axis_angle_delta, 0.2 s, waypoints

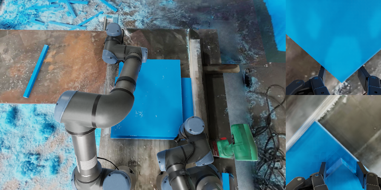R 253 -191 53, -1 -1 -100, -72 70 0, 51. L 718 189 55, 0 0 -100, -72 69 0, 54. Camera 111 3 1106, 33 3 -94, 4 -100 -2

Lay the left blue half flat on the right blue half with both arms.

right position: 0.1 0.1 -0.5; rotation: 0.46 -0.74 -0.49 0.4; gripper: 1.9
left position: -0.1 -0.4 -0.8; rotation: -0.14 0.74 -0.65 0.7; gripper: 2.6
